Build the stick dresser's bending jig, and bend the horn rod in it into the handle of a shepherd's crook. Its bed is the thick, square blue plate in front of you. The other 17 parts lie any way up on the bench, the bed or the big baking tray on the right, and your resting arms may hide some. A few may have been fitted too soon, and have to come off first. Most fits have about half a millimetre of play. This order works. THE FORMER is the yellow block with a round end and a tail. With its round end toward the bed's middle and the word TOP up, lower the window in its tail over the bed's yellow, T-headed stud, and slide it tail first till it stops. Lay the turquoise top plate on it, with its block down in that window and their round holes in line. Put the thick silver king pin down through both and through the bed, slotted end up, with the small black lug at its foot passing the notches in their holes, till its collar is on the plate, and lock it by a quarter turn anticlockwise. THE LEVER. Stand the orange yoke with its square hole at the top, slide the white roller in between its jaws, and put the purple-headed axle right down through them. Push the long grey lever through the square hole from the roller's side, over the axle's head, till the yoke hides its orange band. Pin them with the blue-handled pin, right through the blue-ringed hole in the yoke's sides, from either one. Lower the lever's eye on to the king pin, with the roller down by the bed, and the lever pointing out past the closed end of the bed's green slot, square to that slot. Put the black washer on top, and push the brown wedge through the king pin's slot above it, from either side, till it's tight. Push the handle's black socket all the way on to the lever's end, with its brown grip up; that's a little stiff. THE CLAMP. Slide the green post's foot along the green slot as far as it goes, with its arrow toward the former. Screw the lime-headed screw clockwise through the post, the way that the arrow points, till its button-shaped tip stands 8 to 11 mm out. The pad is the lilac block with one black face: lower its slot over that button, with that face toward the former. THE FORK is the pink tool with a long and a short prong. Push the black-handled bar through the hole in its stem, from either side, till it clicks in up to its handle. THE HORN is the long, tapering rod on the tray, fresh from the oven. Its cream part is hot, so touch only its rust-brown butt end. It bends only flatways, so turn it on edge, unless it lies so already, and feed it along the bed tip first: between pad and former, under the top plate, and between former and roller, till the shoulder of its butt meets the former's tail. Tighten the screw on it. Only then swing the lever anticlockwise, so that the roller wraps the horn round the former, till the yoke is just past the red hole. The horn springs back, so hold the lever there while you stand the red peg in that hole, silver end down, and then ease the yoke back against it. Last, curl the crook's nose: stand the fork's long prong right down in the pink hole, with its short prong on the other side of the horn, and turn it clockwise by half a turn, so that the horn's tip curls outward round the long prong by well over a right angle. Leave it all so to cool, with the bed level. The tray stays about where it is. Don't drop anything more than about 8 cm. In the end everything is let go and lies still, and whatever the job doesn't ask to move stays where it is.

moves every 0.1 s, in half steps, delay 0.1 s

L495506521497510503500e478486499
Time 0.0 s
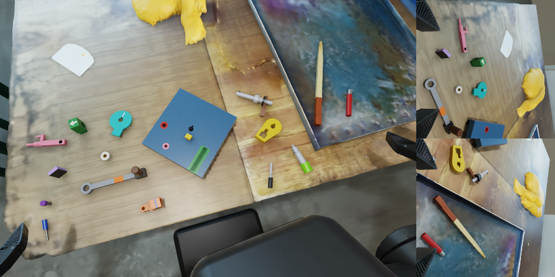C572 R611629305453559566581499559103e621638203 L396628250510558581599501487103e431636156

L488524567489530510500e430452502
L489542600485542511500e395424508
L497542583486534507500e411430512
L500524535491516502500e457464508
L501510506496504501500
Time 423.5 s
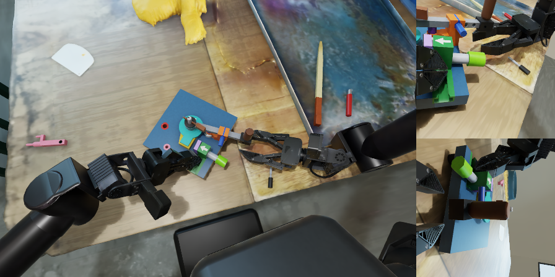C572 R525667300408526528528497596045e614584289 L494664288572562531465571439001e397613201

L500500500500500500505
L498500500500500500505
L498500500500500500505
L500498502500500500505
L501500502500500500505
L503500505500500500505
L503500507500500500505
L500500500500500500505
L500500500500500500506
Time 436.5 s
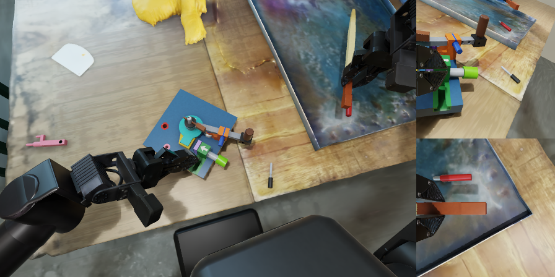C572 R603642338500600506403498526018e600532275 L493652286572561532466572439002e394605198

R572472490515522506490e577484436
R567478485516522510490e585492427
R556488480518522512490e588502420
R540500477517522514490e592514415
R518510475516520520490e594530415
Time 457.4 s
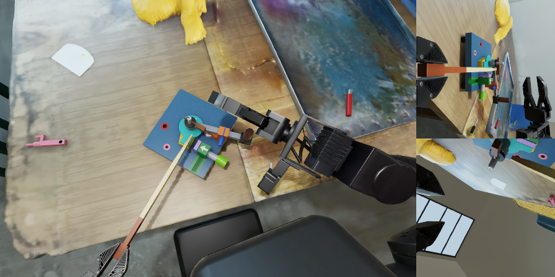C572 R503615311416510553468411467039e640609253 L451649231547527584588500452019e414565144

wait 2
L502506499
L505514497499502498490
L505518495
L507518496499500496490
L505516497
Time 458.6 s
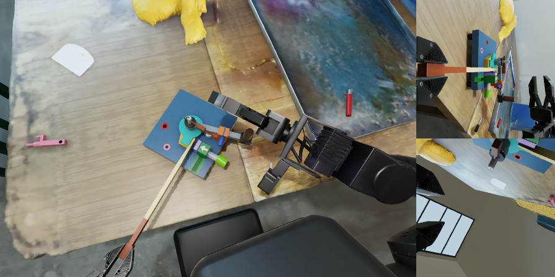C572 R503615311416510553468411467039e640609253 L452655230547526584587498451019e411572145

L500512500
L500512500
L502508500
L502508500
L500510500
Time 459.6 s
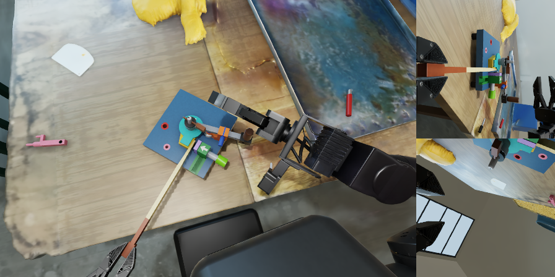C572 R503615311416510553468411467039e640609253 L452660230547526584587498451019e410576146

L500506498
L500506498
hold
L502504500
L500504500
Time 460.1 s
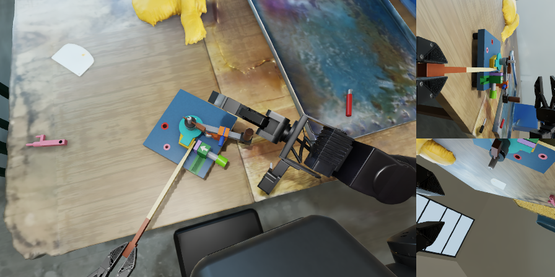C572 R503615311416510553468411467039e640609253 L453661230547526584587498451019e409577146

L500504500
L500504500
L500506500
L500506498
L502504499
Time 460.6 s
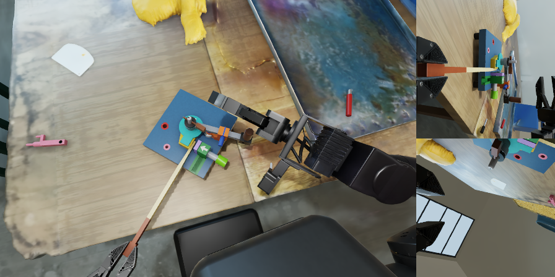C572 R503615311416510553468411467039e640609253 L452662230547526584587498451019e409578146

hold
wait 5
L501500502
L503500503
L503498505
L503498505
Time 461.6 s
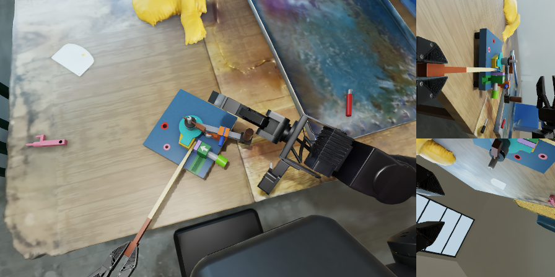C572 R503615311416510553468411467039e640609253 L453663230548526584587498451019e409579147

L503498507
L503500507
L503500507
L503498505
L503498505
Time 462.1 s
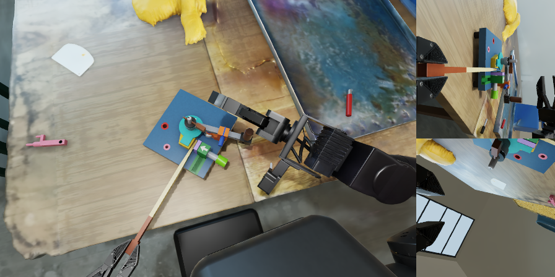C572 R503615311416510553468411467039e640609253 L454663232548526584587498451019e409579147

L501500504
L501500506
L503498507
L503498507
L501498506
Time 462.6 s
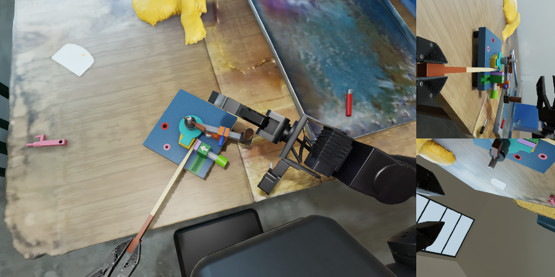C572 R503615311416510553468411467039e640609253 L454663233548526584587498451019e409579147

L503498507
L503498507
L501500506
L501500506
L503498507
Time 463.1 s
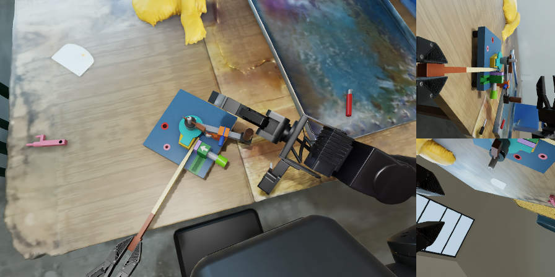C572 R503615311416510553468411467039e640609253 L455663234548526584587498451019e408580147

L503498507
L501498506
L501500506
L501498506
L503498507
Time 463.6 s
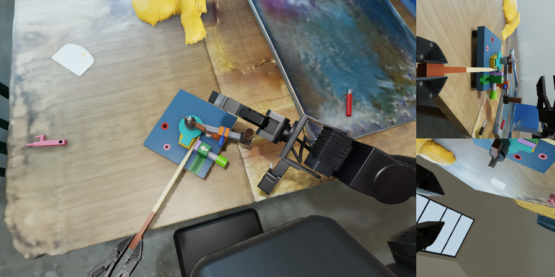C572 R503615311416510553468411467039e640609253 L456663235548526584587498451019e408580148

L503498507
L501500506
L501498506
L501498506
L501498506
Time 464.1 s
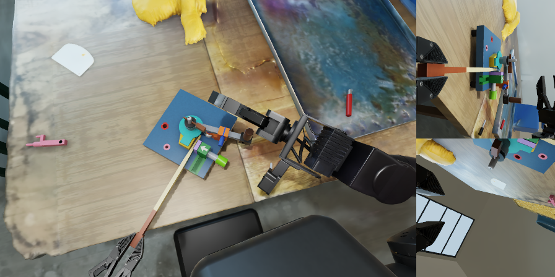C572 R503615311416510553468411467039e640609253 L456662236548526584587498451019e408580148

L501500506
L503500507
L503498507
L503498507
L501500506
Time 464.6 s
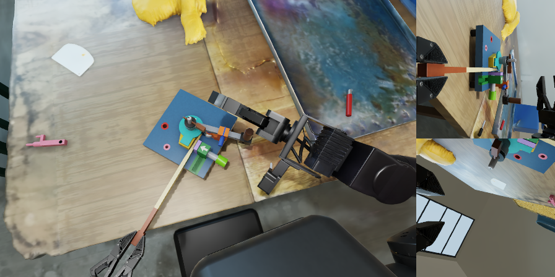C572 R503615311416510553468411467039e640609253 L457663237548526584587498451019e408580148

L501500506
L501498506
L501498504
hold
hold
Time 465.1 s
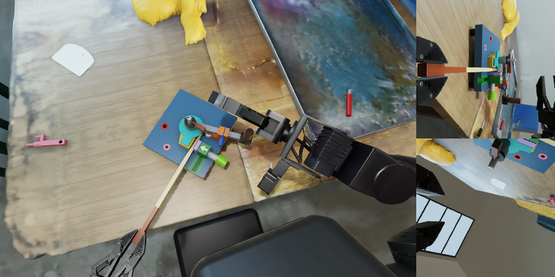C572 R503615311416510553468411467039e640609253 L457662238548526584587498451019e407581149

hold
L504500511498500500490
L508500518
L513498522
L514498526
L516498528
L514498526
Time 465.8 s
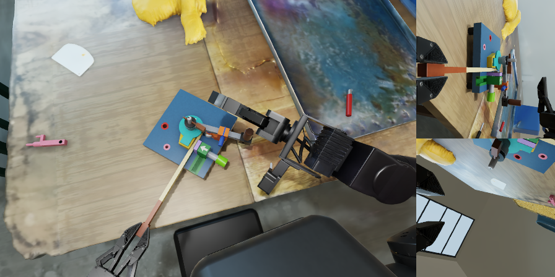C572 R503615311416510553468411467039e640609253 L460663243548527584587498451019e406582150

L513496526
L514496526
L514496528
L514496526
L514498526
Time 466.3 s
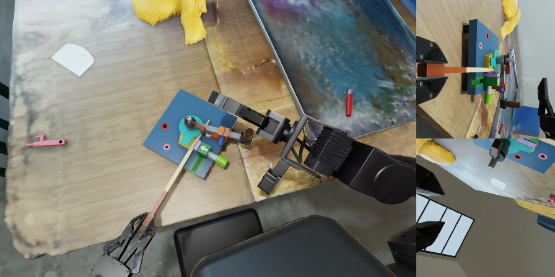C572 R503615311416510553468411467039e640609253 L463663249548527584587498451019e404584153

L516498526
L516496526
L515496524
L515498524500500500490
L516498526
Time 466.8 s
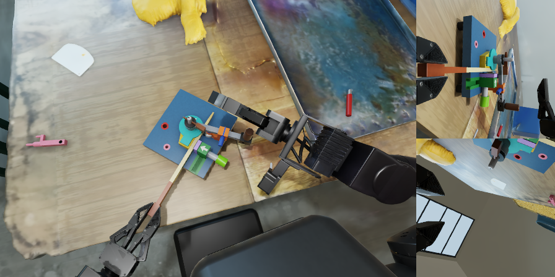C572 R503615311416510553468411467039e640609253 L467663255547527584587498451019e401587158

L516496526
L515496524
L515498524
L516498526
L516498526
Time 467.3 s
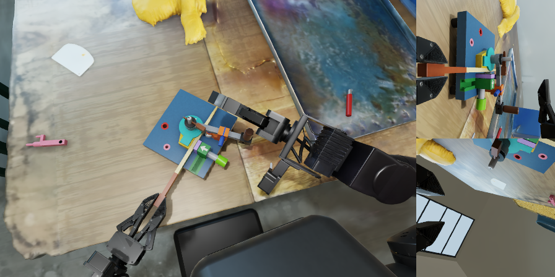C572 R503615311416510553468411467039e640609253 L470662262547528584587498452019e398590164

L517496524
L517498524
L516498526
L516498526
L515496524498500500490
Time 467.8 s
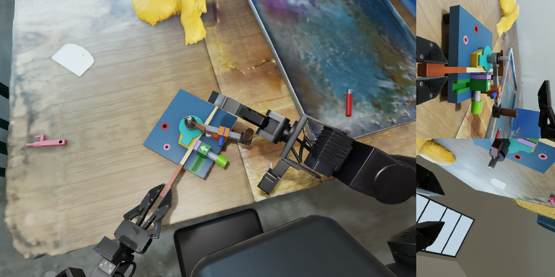C572 R503615311416510553468411467039e640609253 L474662268547527584587498452019e394592173

L509498512
L509496512
L509500516
L512498519
L510498517
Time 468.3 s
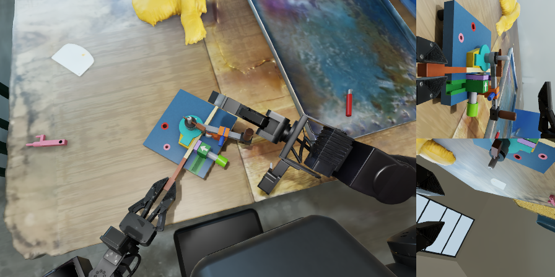C572 R503615311416510553468411467039e640609253 L476662272547528584588497452019e393593180

L509498514
L507500512
L506500510
L506498510
L506498512
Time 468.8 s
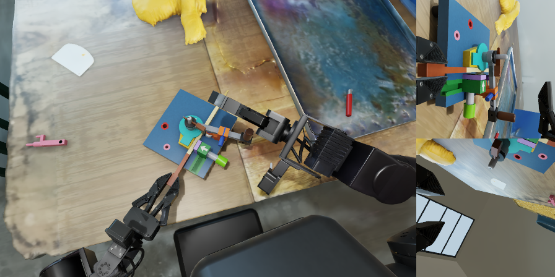C572 R503615311416510553468411467039e640609253 L478662275547528584588497452019e392594186

L506498512
L506498510
L504500509
L503500507
L503498507
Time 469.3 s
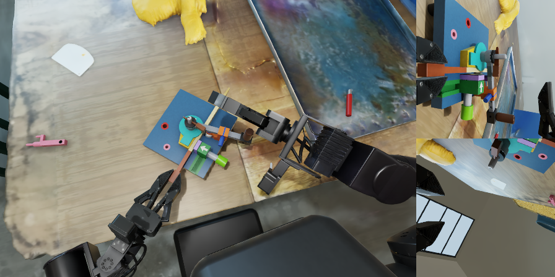C572 R503615311416510553468411467039e640609253 L479662277547528584587497452019e391594189

L503498505
L503498505
L503498505
L503498505
L503498507
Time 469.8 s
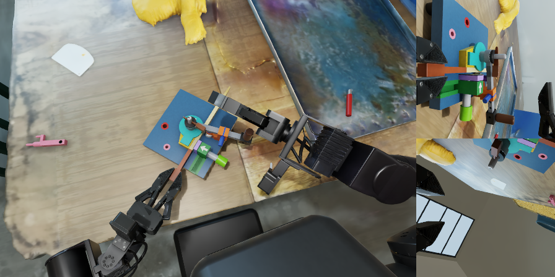C572 R503615311416510553468411467039e640609253 L479662278547528584588497452019e391595191

L503498507
L503500505
L503500505
L503498505
L503498507
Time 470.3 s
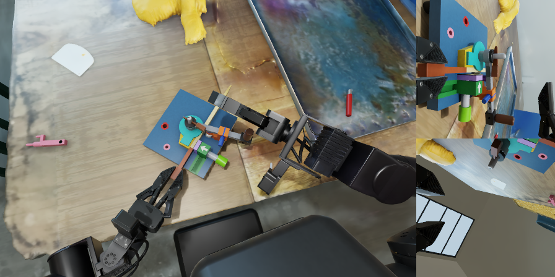C572 R503615311416510553468411467039e640609253 L480662279547528584587497452019e391595193

L503498505
L501498502
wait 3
L502500500
L502500500500498502490
L504500501
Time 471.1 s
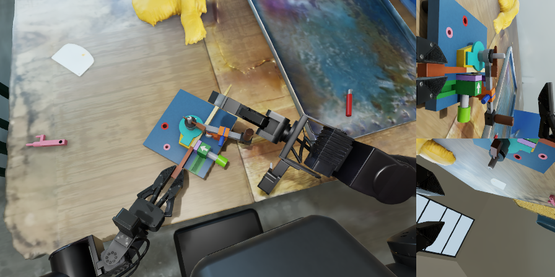C572 R503615311416510553468411467039e640609253 L480662280546529584588498452019e391595194

L503498503
L503500505
L503500505
L503500505
L503500505
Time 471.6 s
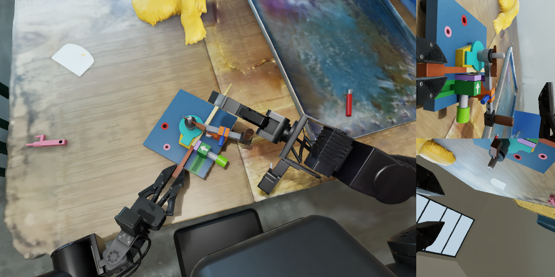C572 R503615311416510553468411467039e640609253 L481662280546529584588498452019e391595196

L503500505
L503500505
L501502504
L501502504
L503500505
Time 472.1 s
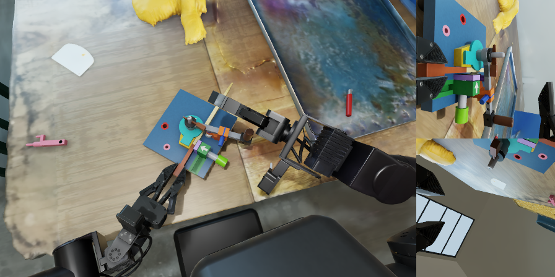C572 R503615311416510553468411467039e640609253 L482662281546529584588498452019e391595197

L503500505
L503500505
L503500505
L503500505
L503502505
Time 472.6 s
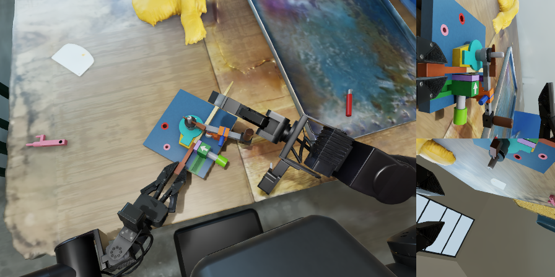C572 R503615311416510553468411467039e640609253 L482662283546529584588498452019e391596199

L501502504
L501500504
L501500504
L503500505
L503500505
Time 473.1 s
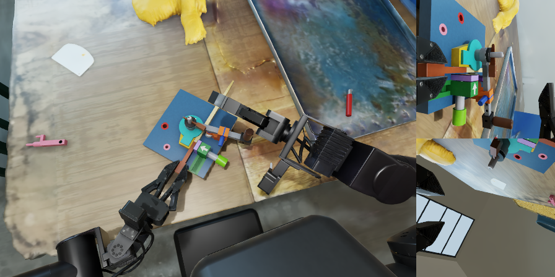C572 R503615311416510553468411467039e640609253 L483662283546529584588498452019e391596200

L503502505
L503502505
L501500504
L501500504
L503500505
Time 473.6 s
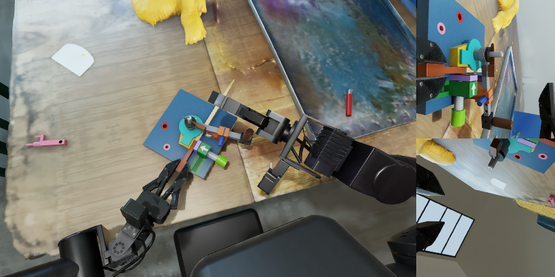C572 R503615311416510553468411467039e640609253 L483662284546529584588498452019e392596202

L503500507
L503502505
L503502505
L503500505
L501500504
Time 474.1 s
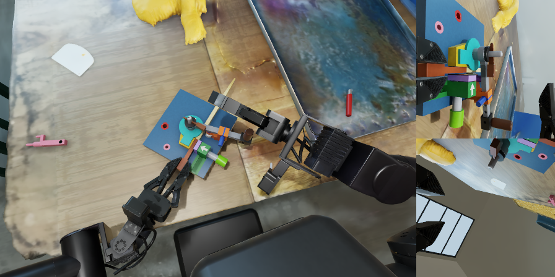C572 R503615311416510553468411467039e640609253 L484662286546529584588498452019e392596204

L501500504
L503500505
L503500507
L503502505
L501502504
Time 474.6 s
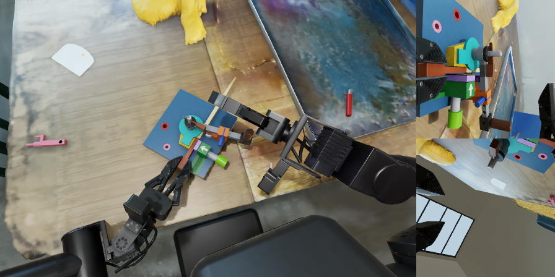C572 R503615311416510553468411467039e640609253 L485662287546529584588498452019e392597205

L501500504
L501500504
L503500505
L503500507
L503500507
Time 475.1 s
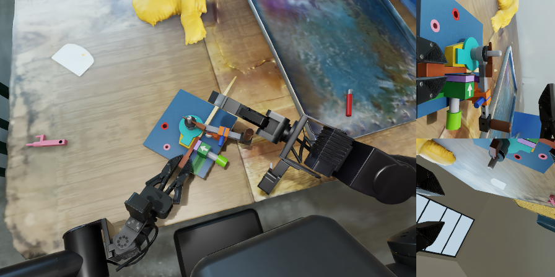C572 R503615311416510553468411467039e640609253 L485662288546529584588498452019e392597206

L503502505
L503502505
L503500505
L501500504
L501500504
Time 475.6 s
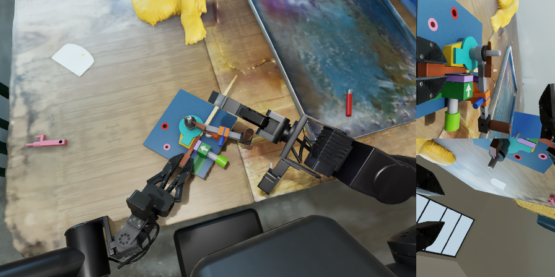C572 R503615311416510553468411467039e640609253 L486662289546529584588498452019e392597208

L503500505
L503500505
L503502505
L501502504
L501500504
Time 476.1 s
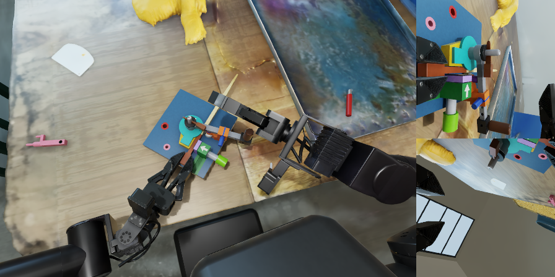C572 R503615311416510553468411467039e640609253 L486662290546529584588498452019e393597209

L503500505
L503500507
L503500505
L501502504
L503502505
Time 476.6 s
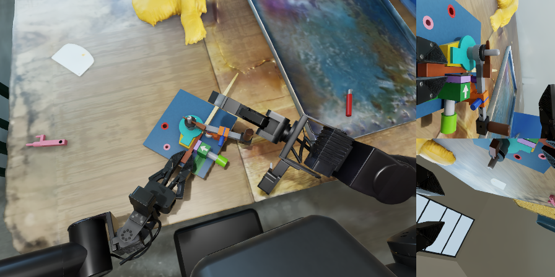C572 R503615311416510553468411467039e640609253 L487662291546529584588498452019e393597210

L503500505
L503500505
L503500505
L501500504
L501502504
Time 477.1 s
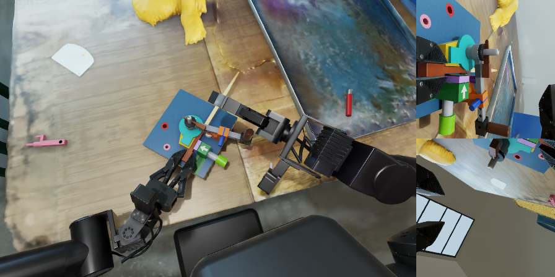C572 R503615311416510553468411467039e640609253 L488662292546529584588498452019e393598212

L503502505
L503500505
L503500505
L503500505
L503500507
